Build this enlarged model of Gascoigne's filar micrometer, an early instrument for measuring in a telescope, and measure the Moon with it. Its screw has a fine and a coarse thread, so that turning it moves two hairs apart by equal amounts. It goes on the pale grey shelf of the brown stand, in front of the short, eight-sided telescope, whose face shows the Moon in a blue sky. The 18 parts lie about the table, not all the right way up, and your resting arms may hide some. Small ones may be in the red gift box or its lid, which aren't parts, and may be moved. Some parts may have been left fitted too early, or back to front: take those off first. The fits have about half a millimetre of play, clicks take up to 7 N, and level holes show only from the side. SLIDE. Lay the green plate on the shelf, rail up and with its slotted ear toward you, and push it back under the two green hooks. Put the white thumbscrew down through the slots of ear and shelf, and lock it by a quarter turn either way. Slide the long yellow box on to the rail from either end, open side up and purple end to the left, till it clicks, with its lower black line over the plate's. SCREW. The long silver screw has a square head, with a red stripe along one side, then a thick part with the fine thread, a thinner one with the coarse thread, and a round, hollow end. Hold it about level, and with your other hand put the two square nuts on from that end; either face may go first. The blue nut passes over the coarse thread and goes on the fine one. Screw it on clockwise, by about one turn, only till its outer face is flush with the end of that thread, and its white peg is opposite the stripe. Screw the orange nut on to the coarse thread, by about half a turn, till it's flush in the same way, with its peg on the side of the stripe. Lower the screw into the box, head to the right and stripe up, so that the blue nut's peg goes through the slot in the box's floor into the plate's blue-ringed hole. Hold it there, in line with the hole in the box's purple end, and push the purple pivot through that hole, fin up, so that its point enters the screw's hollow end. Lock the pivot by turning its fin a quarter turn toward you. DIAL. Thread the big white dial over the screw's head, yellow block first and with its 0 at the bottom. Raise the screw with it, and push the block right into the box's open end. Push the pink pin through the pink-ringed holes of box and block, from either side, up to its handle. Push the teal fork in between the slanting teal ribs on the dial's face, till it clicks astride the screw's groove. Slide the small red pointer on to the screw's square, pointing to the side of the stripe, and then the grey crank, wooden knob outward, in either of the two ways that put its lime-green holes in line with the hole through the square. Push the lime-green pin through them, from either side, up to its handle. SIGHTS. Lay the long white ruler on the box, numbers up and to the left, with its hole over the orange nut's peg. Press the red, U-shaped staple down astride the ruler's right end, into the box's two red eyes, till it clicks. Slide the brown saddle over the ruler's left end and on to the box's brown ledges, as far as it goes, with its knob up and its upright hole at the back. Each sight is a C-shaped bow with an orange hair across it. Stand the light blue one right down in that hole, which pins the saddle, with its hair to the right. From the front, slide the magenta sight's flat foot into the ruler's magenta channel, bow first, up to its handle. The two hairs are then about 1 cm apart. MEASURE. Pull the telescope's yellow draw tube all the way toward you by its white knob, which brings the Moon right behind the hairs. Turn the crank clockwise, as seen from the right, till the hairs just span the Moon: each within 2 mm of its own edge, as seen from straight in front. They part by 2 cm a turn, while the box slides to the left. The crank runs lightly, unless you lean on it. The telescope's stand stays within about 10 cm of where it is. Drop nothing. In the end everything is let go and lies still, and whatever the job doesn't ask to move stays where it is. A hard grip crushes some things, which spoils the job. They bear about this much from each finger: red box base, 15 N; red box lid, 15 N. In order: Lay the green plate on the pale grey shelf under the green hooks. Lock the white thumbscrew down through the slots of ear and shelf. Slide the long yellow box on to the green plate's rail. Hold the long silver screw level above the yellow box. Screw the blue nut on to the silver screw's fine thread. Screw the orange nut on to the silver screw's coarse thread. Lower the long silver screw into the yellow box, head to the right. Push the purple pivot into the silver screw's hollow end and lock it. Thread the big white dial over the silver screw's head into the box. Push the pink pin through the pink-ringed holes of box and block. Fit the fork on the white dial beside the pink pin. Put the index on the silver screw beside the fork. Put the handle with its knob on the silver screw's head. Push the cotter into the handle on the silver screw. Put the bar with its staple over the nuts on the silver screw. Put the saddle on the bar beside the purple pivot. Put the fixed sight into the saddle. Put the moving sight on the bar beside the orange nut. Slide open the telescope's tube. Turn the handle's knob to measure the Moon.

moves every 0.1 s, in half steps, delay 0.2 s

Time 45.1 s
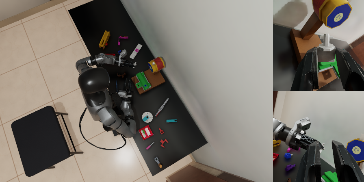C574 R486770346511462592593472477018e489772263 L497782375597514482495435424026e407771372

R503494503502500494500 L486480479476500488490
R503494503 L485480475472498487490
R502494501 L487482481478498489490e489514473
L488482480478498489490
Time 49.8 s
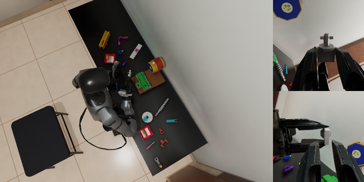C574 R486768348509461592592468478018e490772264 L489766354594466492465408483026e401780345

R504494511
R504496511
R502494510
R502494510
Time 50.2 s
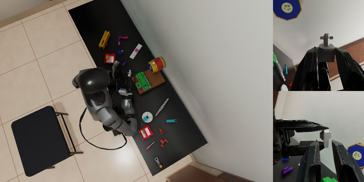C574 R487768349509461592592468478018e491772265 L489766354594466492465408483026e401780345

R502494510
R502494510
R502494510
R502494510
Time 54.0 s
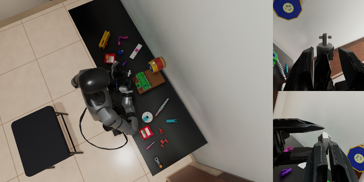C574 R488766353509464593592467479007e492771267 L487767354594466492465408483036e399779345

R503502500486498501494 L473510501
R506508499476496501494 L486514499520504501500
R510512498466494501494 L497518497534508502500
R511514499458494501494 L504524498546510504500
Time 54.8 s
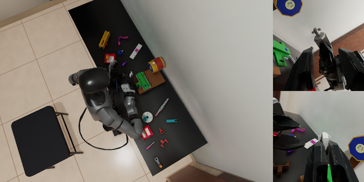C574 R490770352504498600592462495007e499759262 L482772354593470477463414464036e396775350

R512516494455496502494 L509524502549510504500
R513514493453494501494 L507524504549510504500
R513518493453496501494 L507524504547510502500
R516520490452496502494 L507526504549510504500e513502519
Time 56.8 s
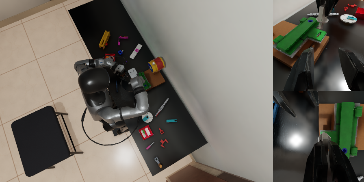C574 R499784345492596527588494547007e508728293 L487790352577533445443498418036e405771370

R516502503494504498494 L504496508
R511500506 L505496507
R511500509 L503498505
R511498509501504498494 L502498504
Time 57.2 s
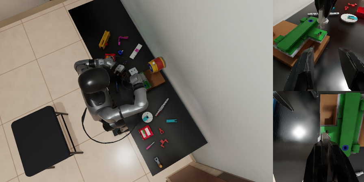C574 R500786344492598517588499548007e506726297 L487790352577534446443499418036e405771370

R509500508
R509500508498504499494
R511502506
R511502506
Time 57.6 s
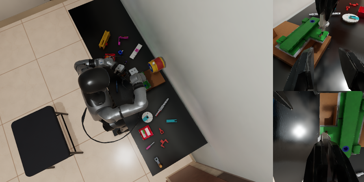C574 R500787344492598516588499548007e506727298 L487790353578534447444500417036e405771371

R511500506500502497494
R509500508
R509500508
R509500508501504498494
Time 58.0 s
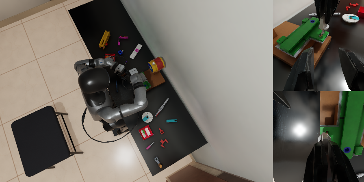C574 R501789344492599514588500548007e506728299 L487790353578534447444500417036e405771371

R508500506
R509496508
R511492506
R509492508
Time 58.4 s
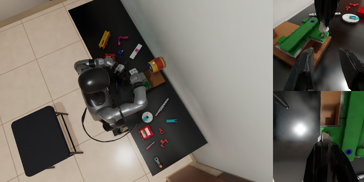C574 R501790344492599513588501548007e505729300 L487790353578534447444500417036e405771371

R508492506
R508490506
R508492506
R506492505
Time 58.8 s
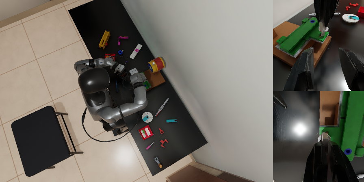C574 R501791344493599513588501547007e505729300 L487790353578534447444500417036e405771371

R505494504
R500496503
hold
hold
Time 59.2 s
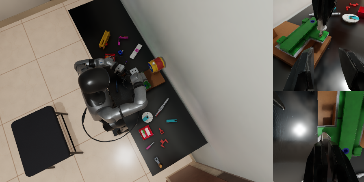C574 R502790345493599514588500547007e505728300 L487790353578534447444500417036e405771371

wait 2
R503502497
R504504495498500499494
R507504495
R504504495
R503502497
hold
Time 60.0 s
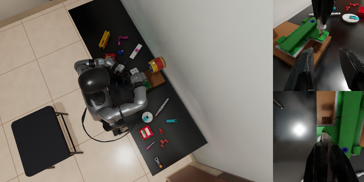C574 R502790344494599514589499546007e505728300 L487790353578534447444500417036e405771370

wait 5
R500504500
R500508500
R500510500
R498512499
R497510500
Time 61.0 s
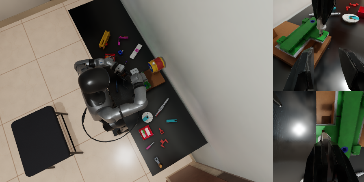C574 R503790344494599513588499547007e505728300 L487790353578534447444500417036e405771370

R497508500
R497506500
R497506500
R497506500
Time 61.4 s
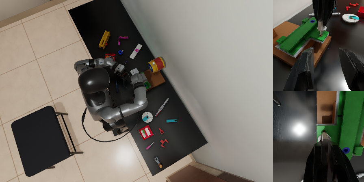C574 R502791344494599513589500546007e506729300 L487790353578534447444500417036e405771370

R497508500
R497510500
R498510499
R498508499
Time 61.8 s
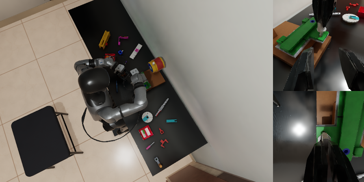C574 R502792344494599514589499547007e506730300 L487790353578534447444500417036e405771370

R500504500
hold
hold
hold
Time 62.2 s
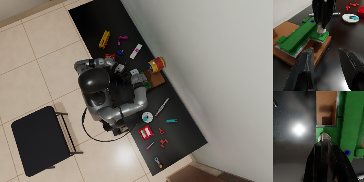C574 R502793344494599514589499546007e506730300 L487790353578534447444500417036e405771370

hold
R498506499
R498508499499502502494
R498510499
R498508499
R498508499
R497508497
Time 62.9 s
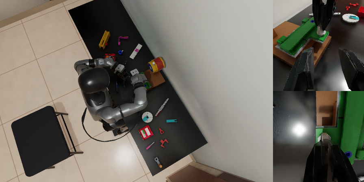C574 R502794344494599513589499546007e506731300 L487790353578534447444500417036e405771370

R497510497
R498508496
R497504497
R497504497
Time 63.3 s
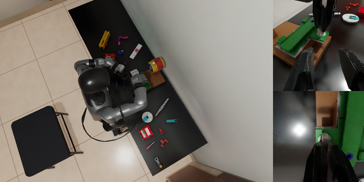C574 R502795344494599514589499545007e506732300 L487790353578534447444500417036e405771370

R498504496
R497504497
R497504497
R500504497
R497504497
R497504497
R498504499
R497504497
R497504497
R497504497
R497504497
R498504496499484502494
R498504496499468502494
R501504498500456500494
R501504498500452500494
R501504498498450499494
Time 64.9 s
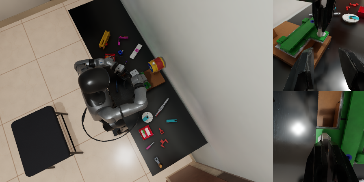C574 R502795344492599513584500555007e506731300 L487790353578534447444500417036e405771370

R500504497498450499494
R500504497497452500494
R500504497499452502494
R501504498500450500494
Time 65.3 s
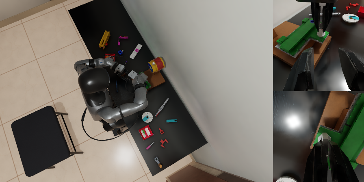C574 R502795344489599510565500576007e506730299 L487790353578534447444500417036e405771370

R501504498500450500494
R500504497498450499494
R500504497497452500494
R501504498498452499494e502520501
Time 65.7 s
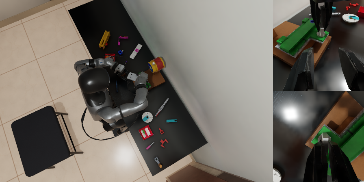C574 R502795344486599506540500592007e506730299 L487790353578534447444500417036e405771370

R501504498500452500494e502522501
R502502501500452500494
R501504498498452499494
R501502498498452499494
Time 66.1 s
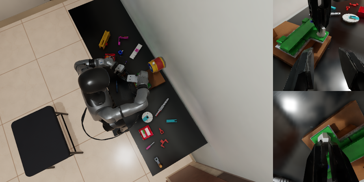C574 R502795344485599502512500599007e506732300 L487790353578534447444500417036e405771370

R501502498500452500494
R501504498500452500494
R503502500500452500494
R503502500500454500494
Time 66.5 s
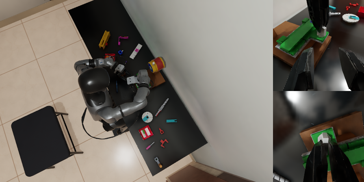C574 R502795344485599497482500598007e505734302 L487790353578534447444500417036e405771370

R502502501500454500494
R500502500500470500494
R501502498500486500494
R503502500
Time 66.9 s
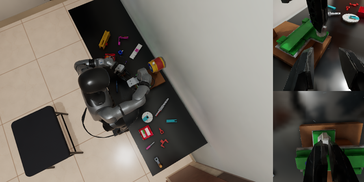C574 R503795344487599493455501590007e503736306 L487790353578534447444500417036e405771370

hold
hold
hold
hold
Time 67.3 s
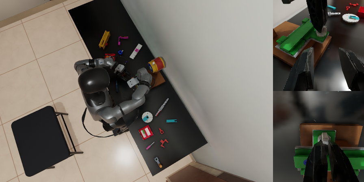C574 R503795344487599493451500587007e502737306 L487790353578534447444500417036e405771370

hold
R500502500500502500514
R502502501500502500512
R500502500500502500509
R502496504
R503494503
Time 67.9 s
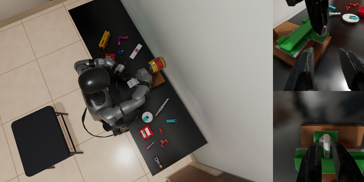C574 R503797344487599492452501588017e502737306 L487790353578534447444500417036e405771370

R503494503
R502494501
hold
hold
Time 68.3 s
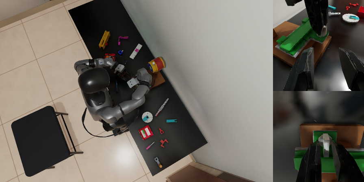C574 R503796344487599492452501588017e502737307 L487790353578534447444500417036e405771370

hold
hold
R499490502500502503530 L494502511499494504514
R497478500501502506530 L488502521498488506513
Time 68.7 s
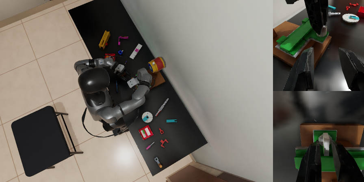C574 R503796344487599492453501588017e503736306 L487790353578534447444500417036e404771370

R497470500502504507518 L484502529496484507508
R497466500502504507500 L486496530496484505500
R494470501501502508500 L487496525498484506500
R493480499501504511500 L486496527498484506500
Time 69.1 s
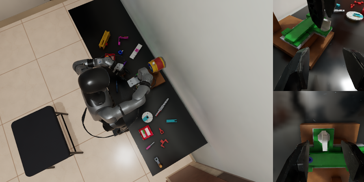C574 R503792344485599494454499589047e503735306 L485791357580536452449497414049e402770370

R496488499503508515500 L486498527498484506500
R496492499503510515500 L485498531498484506500
R494496498502512517500e501500498 L486498530496484505500
R494496498502510517500e500498500 L486498527496484505500
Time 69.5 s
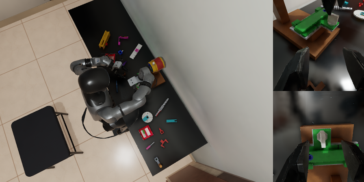C574 R502789344477597495458494591047e503734305 L482791362583540461459494409049e399768368

R497496495502510517500 L486498527496484505500
R496494499503510515500 L484498529496482507500
R494496498502512517500 L484498529496482507500
R497498497502512517500 L483500530496482507500
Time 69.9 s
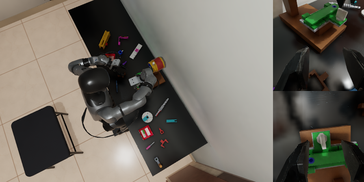C574 R501788344469595498464490593047e504735304 L480792367584542467467492406049e396766367

R497496497502512517500 L486500527496484505500
R497494497503510515500 L484500529496484505500
R496494499503510515500 L483500530495482506500
R497494497502512517500 L482502532496482507500
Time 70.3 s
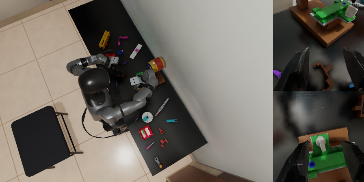C574 R500787343460592501471487595047e504737303 L477792371585546475477489403049e394765366

R496494499502512517500 L482502532496480507500
R496496499502510517500 L484502529496482507500
R496496499503510515500 L483500530496482507500
R496496499502512517500e501500498 L482502529496484507500
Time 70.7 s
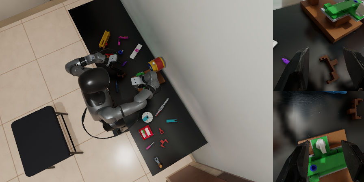C574 R500786343452588505479483596047e505738302 L474793377586549483488487402049e393764365

R494494498502510517500e501500498 L482500532496482507500
R497496497502512517500 L481502533496482507500
R496496499503510515500 L480504530496482507500
R497498497500510516500 L480504530496482507500
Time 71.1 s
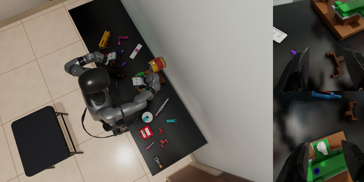C574 R499785342445583508486481597047e505739301 L471793381585552491498486401049e392763364

R497496497500512516500 L479504532496482507500
R496494499502512517500 L479504535496480507500
R494494498503510518500 L478504534495480509500e501504496
R494496498502510517500 L480504530495482506500
